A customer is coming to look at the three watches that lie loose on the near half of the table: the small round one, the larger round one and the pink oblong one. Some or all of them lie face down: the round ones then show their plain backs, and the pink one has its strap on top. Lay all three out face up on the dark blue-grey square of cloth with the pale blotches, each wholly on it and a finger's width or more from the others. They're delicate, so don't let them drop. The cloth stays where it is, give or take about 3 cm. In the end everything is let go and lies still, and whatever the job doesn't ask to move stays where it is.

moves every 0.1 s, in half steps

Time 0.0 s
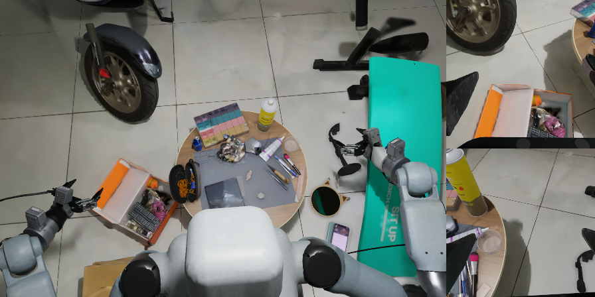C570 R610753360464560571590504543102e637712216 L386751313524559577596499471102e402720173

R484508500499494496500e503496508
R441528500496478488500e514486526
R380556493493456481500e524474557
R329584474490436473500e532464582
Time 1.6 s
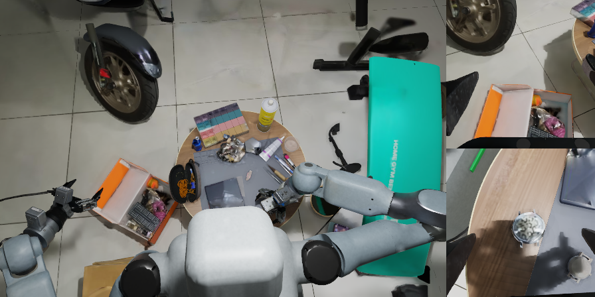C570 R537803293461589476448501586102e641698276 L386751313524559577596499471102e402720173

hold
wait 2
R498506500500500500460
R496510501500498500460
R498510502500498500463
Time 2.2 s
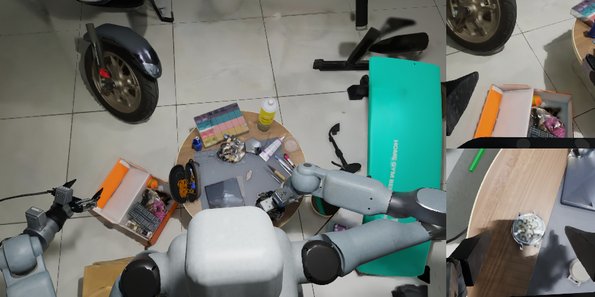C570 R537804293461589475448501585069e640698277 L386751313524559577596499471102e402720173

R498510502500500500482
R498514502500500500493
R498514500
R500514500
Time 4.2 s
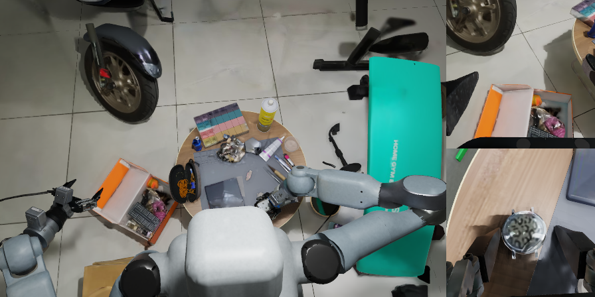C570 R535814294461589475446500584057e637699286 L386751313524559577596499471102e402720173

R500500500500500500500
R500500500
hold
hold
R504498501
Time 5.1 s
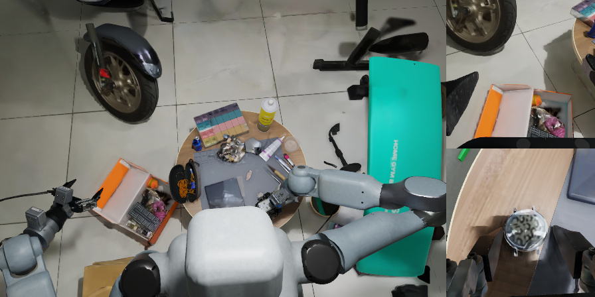C570 R536814294461589475447500584051e637699285 L386751313524559577596499471102e402720173

R502500502500500498488
R500500500500500500488
R500498500500498500488
R500500500500500500489
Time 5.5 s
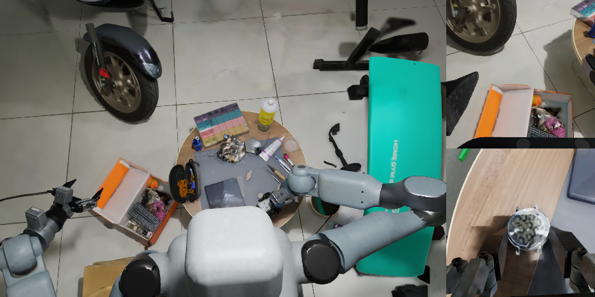C570 R536814294461589475446501584041e637699285 L386751313524559577596499471102e402720173

R500500502500500500494
R500500502500500500494
R500490500500500500494
R500480500500500500504
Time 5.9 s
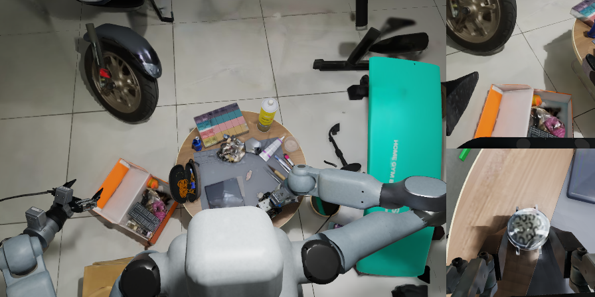C570 R536813294461589474446501584041e637699285 L386751313524559577596499471102e402720173

R500464500
R498452502
R496456503
R497468505
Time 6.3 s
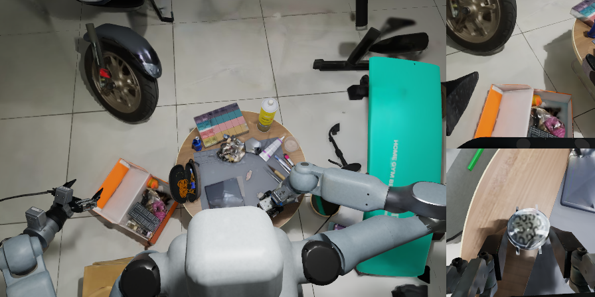C570 R536805293461589474446501584041e639697281 L386751313524559577596499471102e402720173

R498484502
R498492502
hold
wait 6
R483500507500496500500
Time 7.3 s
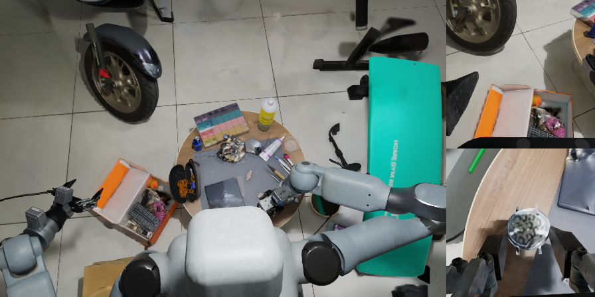C570 R535804294461589474446501584041e638697282 L386751313524559577596499471102e402720173

R464500513500492500500
R445502522502488500500
R435502525502486500500
R431502526500486500500
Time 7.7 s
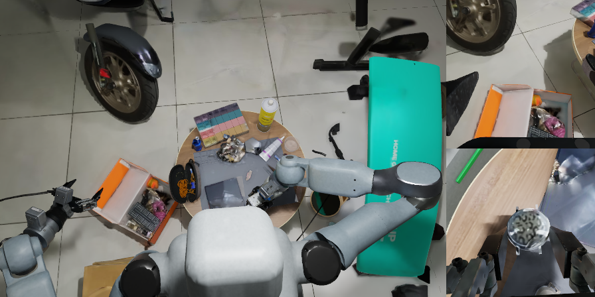C570 R524803297463589471439501579041e630696297 L386751313524559577596499471102e402720173

R456502518500492500500
R456502520502492500500
R443502522500488500500
R427502529502484500500
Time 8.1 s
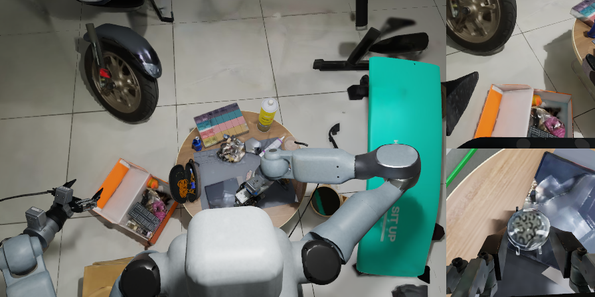C570 R515803300465589469434501576041e621696309 L386751313524559577596499471102e402720173

R452504521502490500500
R462514518500488500500
R458528516498484500500
R468536515500484500500
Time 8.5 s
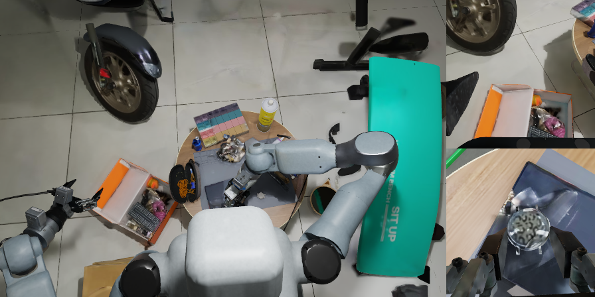C570 R505806304469589466426500568041e609698320 L386751313524559577596499471102e402720173

R489540508500490498500
R502530500
R502520498
R502510498500498500514e493492505
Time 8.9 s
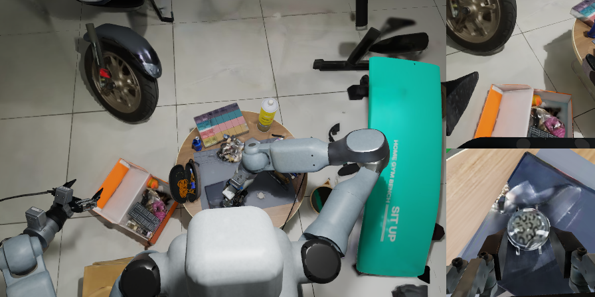C570 R504811305471589465424501565042e606700323 L386751313524559577596499471102e402720173

R500506498500498500512e493490505
R502504500500500500509
hold
hold
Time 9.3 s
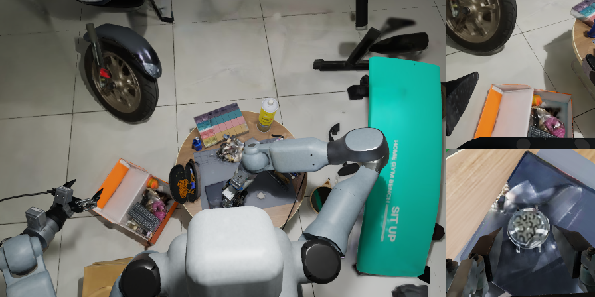C570 R504811305471589465424501565051e605699323 L386751313524559577596499471102e402720173

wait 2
R500484500
R500464500
R498452502
R496450503
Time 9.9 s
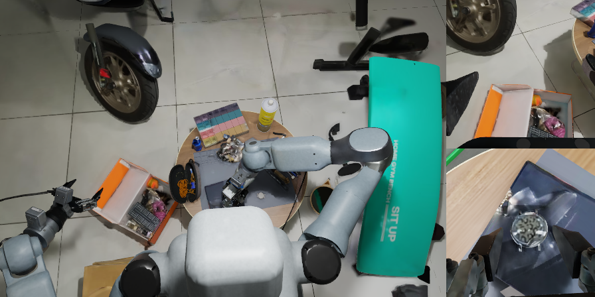C570 R504805305471589464424501565051e606696322 L386751313524559577596499471102e402720173

R498470500
R498488502
hold
hold
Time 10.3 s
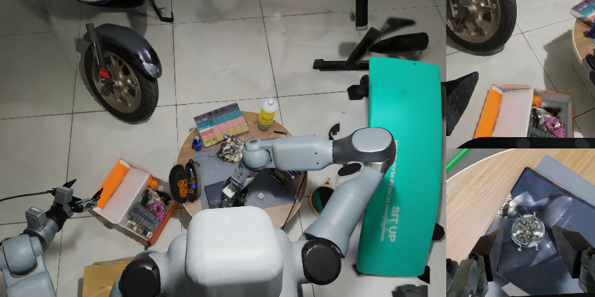C570 R504802305470589464424501565051e607695322 L386751313524559577596499471102e401719173

L512504502497502496460
L523506505497502490460
L521506505497502492460e490458497
L521506505497502492472e487444496
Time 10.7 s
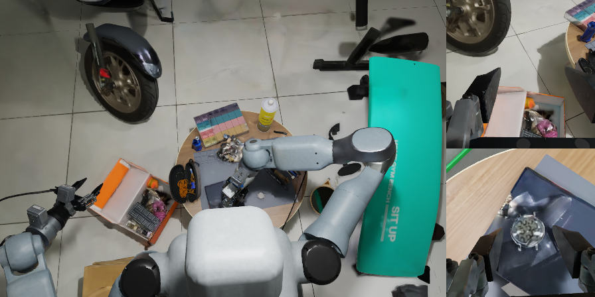C570 R504802305471589464424501565051e607695322 L389751314528558576595494470059e400716174

L525512503493502493484
L529510504495504491492
L533510505496504488500e485456506
L531510506494502489500e483444507
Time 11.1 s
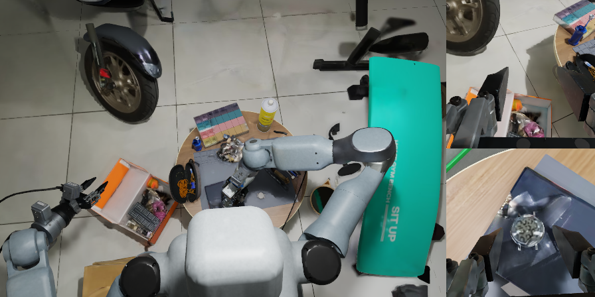C570 R504802305471589464424501565051e607695322 L395753316533558574594486469048e397709174

L524516501493502493500
L527510502495504493500
L529510504494504489500e484460512
L531510506494504489500e480452515
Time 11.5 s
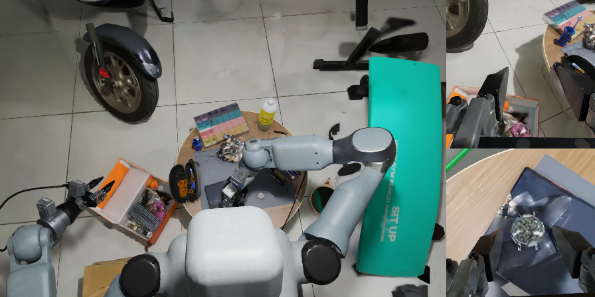C570 R504802305470589464424501565051e607695322 L401754316539558571592478467048e394703176

L527514504493502491500
L527510504495502491500
L533510505494504489500
L531510506494502489500e484482514
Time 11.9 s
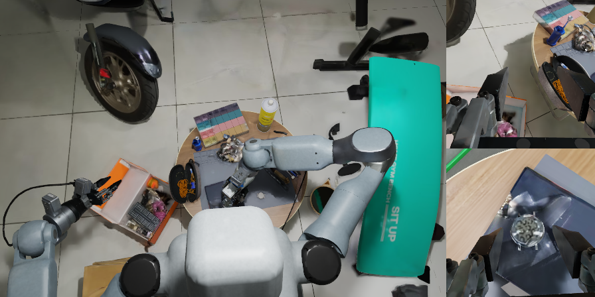C570 R504802305470589464424501565051e607695322 L406756318544558569590471467048e391700179

L519506503497502494500e489478510
R502500500502498500500 L518510499497502494500
R506500499 L525508505497502490500
R508500499502496500500 L531510506494504489500
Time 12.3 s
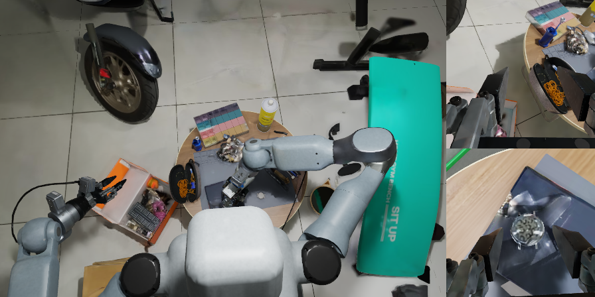C570 R505802305471589465424500565051e607694321 L410757318548557567587465467048e389698181

R508502501 L531508506494504489500
R506502501502496498500 L529508506496502488500
R508504501 L527510506497502490500
R506504501504496497500 L529508506495502491500
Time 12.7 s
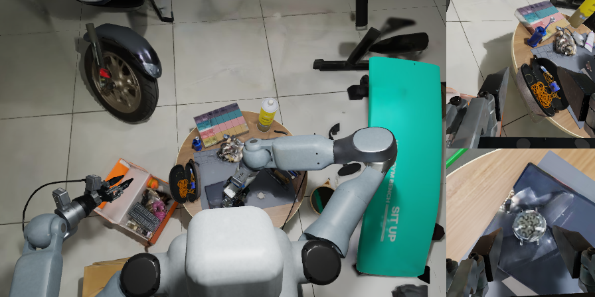C570 R506802306472590466422500563051e607694321 L416759319553555564584457466048e386698184

R506504499 L521504503497502492500
R508502499504496499500 L521504503497502492500
R514502500504494497500 L525506506497502490500e484492518
R516502500506492497500 L529508508497504490500e483492523
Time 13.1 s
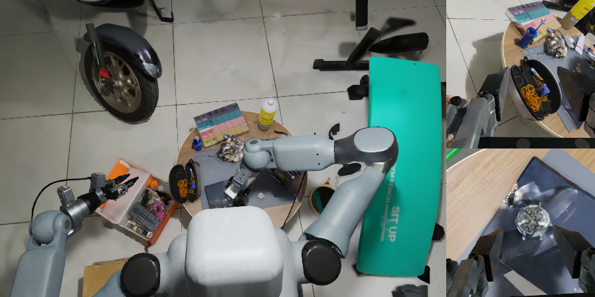C570 R508802306474591468421499561051e607693321 L421759321558553562581452466048e384698187

R516502502506492497500 L529512504495504491500
R518502499506492497500 L527512504494502489500
R518504501506492497500 L527512504494502489500
R516504500504492497500 L527510506494502489500
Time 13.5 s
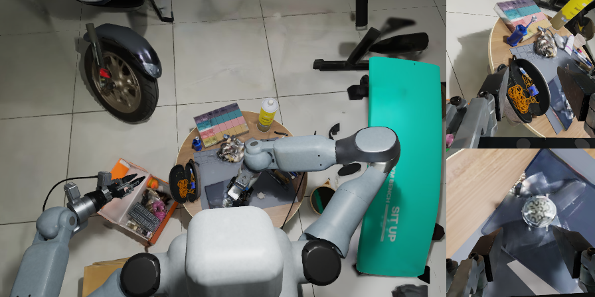C570 R510803307477593470418498557051e608691321 L426761321562551560577445466048e381698190

R510502499 L517506504497502494500
R512502502504494499500 L517506504497502494500
R518502501506492497500 L523506505497502490500
R522504501508490497500 L529508508496502488500
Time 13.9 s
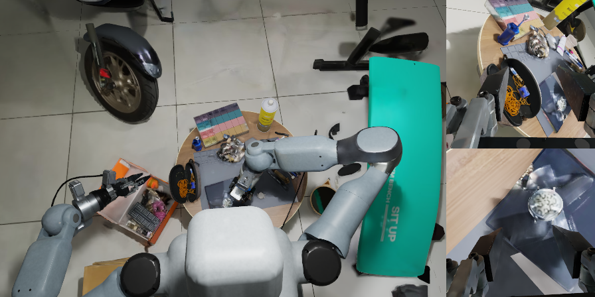C570 R513803308480594472416498553051e608690320 L431762322566548557573440467048e379698193

R520504501508490497500 L527510508496502488500
R520502501506490497500 L527508506495502491500
R521502503506490497500 L527508506495502491500
R521504503508490497500 L529508506496504488500
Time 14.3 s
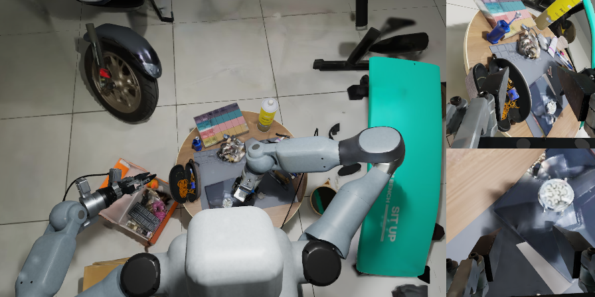C570 R517803309484596476412496547051e609688319 L437763324571545555567433468048e376698198

R514502498504494497500 L519506503497502492500
R514502498504494497500 L517506504497502494500
R518502501506492497500 L523506505497502492500
R522502501506490497500 L529508506496502488500
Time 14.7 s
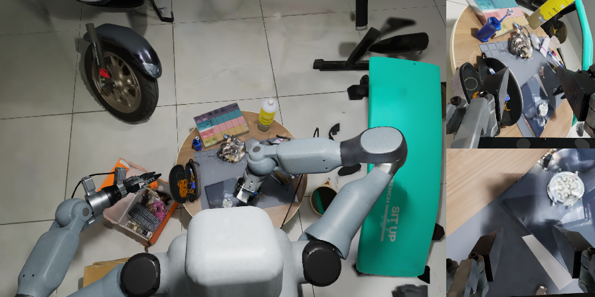C570 R520804309486597479409496542051e609686319 L441764324574541553562429468048e374699203

R520502501506490497500 L527510506494502489500
R521504503505492495500 L527510506494502489500
R520504501507492495500 L527508508495502491500
R522504501508490497500 L527510506495502491500
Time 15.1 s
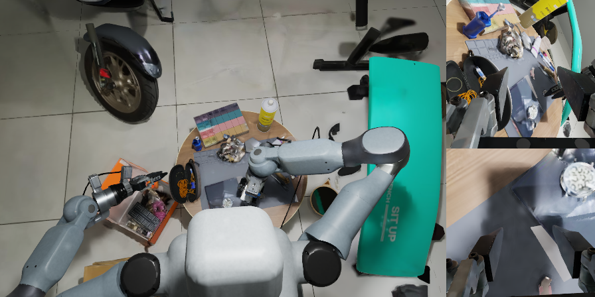C570 R524804311490598483407497537051e610685318 L447766326578538550556423470048e371699208

R514502498504494499500 L517506504497502494500
R514502500504494497500 L517506504497502492500e494512517
R516502502506492497500 L523506507497502490500e491512523
R520502501506490497500 L529508506496502488500
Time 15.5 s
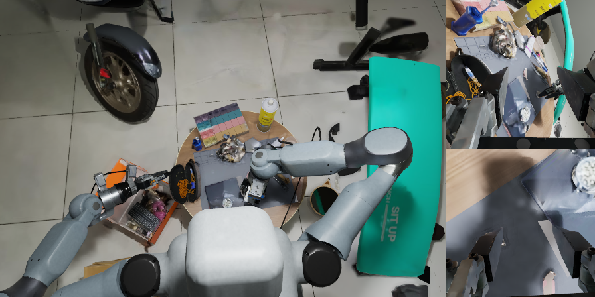C570 R527804311492599487405497532051e611684317 L451767327581534548551419471048e369700213

R520502501506490497500 L527508506496502488500
R520504501505490495500 L527508504494504489500
R520504501505490495500 L527510506495504491500
R520502501506490497500 L527510506495502491500
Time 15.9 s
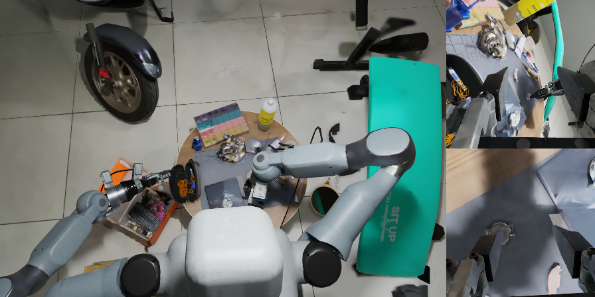C570 R531805312495599491403498525051e611682316 L457768328584529546544415472048e367700221

R514502498504494499500 L518508501497502494500
R514502498504496497500 L516508500497502494500
R512502500504494497500 L516508502497502492500
R514502500504492497500 L518510501495502493500
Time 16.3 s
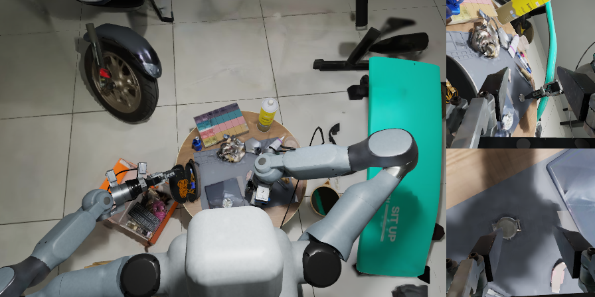C570 R533805313497600494402498522051e612681315 L461768329586525544540412473048e366700226

R514502500504494497500 L516510502495500495500
R514502498504494497500 L516508502497500494500
R512502500504494497500 L514508500497502494500
R510502499 L512508500497502494500
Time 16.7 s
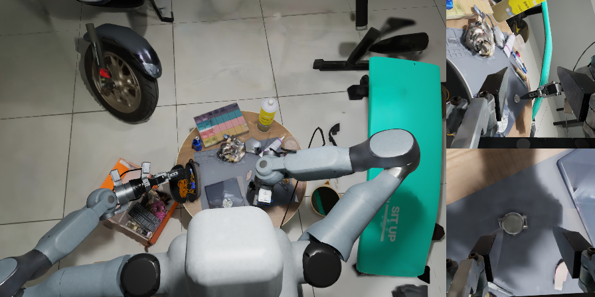C570 R535805313498600496402499518051e613681315 L464769329587523543536410474048e365700231

R510502499502496500500 L510508503
R510502499 L510506501497502496500
R508502499502496498500 L510506501495502497500
R506502501 L508506501497500496500
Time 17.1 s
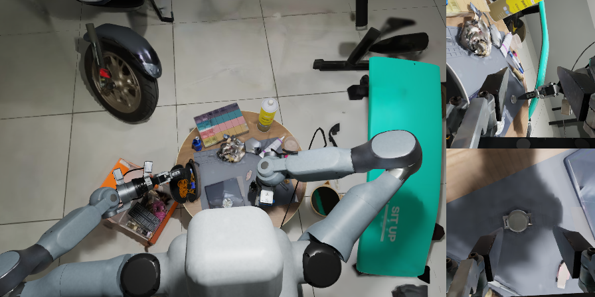C570 R537805314499600498401499516051e614680314 L466770330588521542533409475048e365700235

R506502499502496498500 L508506499
R508502499 L508506499497500496500
R508502499502496500500 L508504501
R508502499 L508506501497502496500
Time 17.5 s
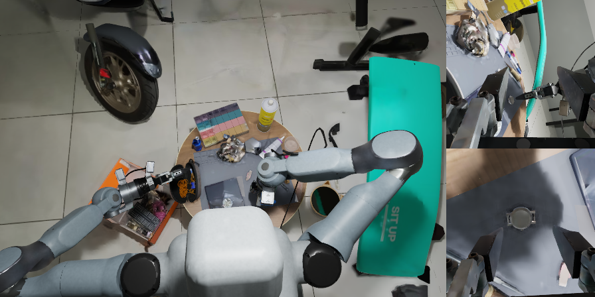C570 R538805314499600499401500514051e614680313 L468770330589519542531408476048e364700238

R508502497502496500500 L508506501
R506502499 L508506501497502496500
R506502497502496498500 L510506501
R506502499 L508506501497500496500
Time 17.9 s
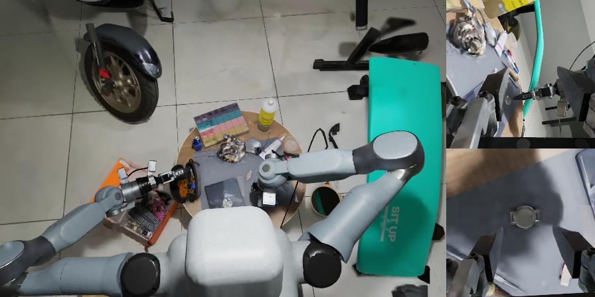C570 R539805314500600501401500513051e614680313 L469771331590518541529407477048e364700241

R504500497 L504504499
L502504500
L500504500
hold
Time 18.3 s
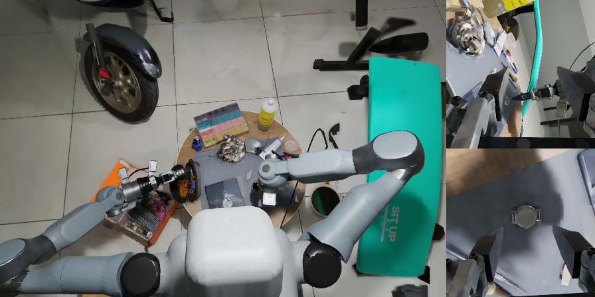C570 R540805314500600501401500512051e614680313 L470771331590517541528407477048e364700242

hold
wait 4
R500512500
R500524498
R500522498
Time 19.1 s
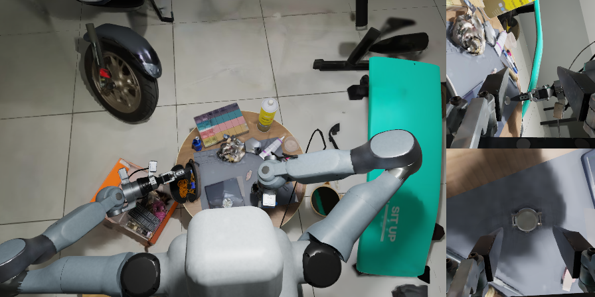C570 R540808314501600501401501511051e613681314 L470771331590517541528407477048e364700243

R500522498
R498526500
R500526498
R500522500
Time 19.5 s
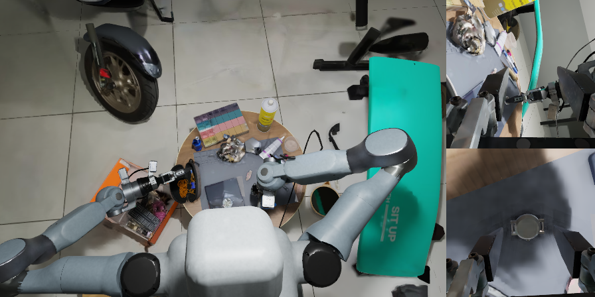C570 R540812313501600501401501511051e612683316 L470771331590517541528407477048e364700243

R500518500
R500512500502500500494
R500506500500500500494
R498502500500500502488
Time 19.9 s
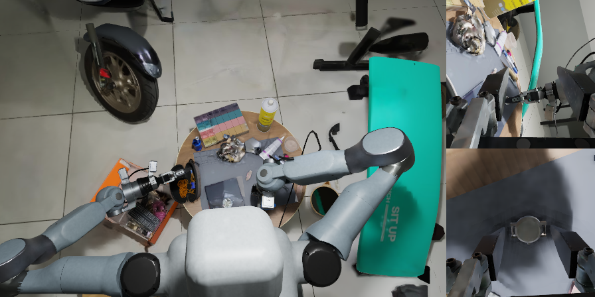C570 R540814314501600501401501511046e611684317 L470771331590517541528407477048e364700243

R498502500500500502488
R500500500500500500488
R500500500500502500488
R498500500500500500488
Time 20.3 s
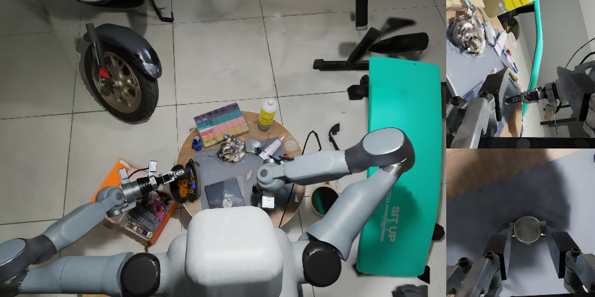C570 R540814314501600501401500511034e611684317 L470771331590517541528407477048e364700243

R498500500500500500490
R498500500500500500494
R500500500500500500494
R500494500500500500494 L502500500
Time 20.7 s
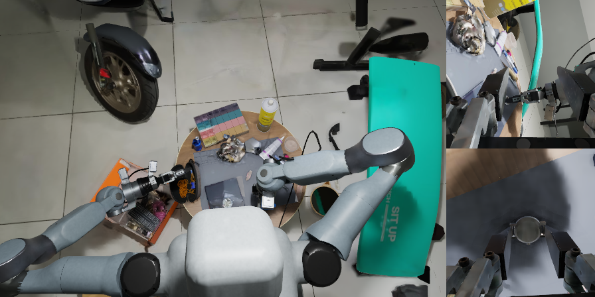C570 R540814313501600501401500511034e612684316 L470771331590517541528407477048e364700243

R500486500500500500504
R498476502498502502500 L504500497
R497470505 L506500497498500498500
R495472507501502504500 L508500497e500494514
